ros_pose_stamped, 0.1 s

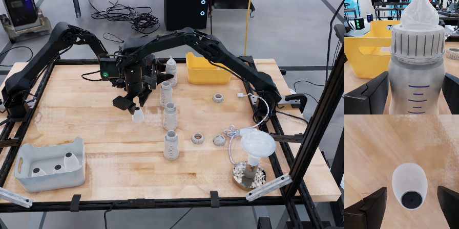R -6 23 49, -1 -1 -100, 83 -56 0, 49. L 205 -106 59, 4 -99 -10, -100 -4 0, 46. Camera -873 -73 813, 74 -3 -68, -3 -100 1
right_pose: {position: {x: -0.0061, y: 0.0231, z: 0.0487}, orientation: {x: 0.884, y: 0.467, z: -0.006, w: 0.003}}
right_gripper: {position: 0.0492}
left_pose: {position: {x: 0.2051, y: -0.1063, z: 0.0593}, orientation: {x: 0.536, y: -0.513, z: 0.483, w: 0.464}}
left_gripper: {position: 0.0462}

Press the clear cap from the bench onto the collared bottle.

right_pose: {position: {x: -0.0070, y: 0.0239, z: 0.0341}, orientation: {x: 0.884, y: 0.467, z: -0.008, w: 0.004}}
right_gripper: {position: 0.0502}
left_pose: {position: {x: 0.2050, y: -0.1064, z: 0.0593}, orientation: {x: 0.536, y: -0.513, z: 0.483, w: 0.464}}
left_gripper: {position: 0.0004}
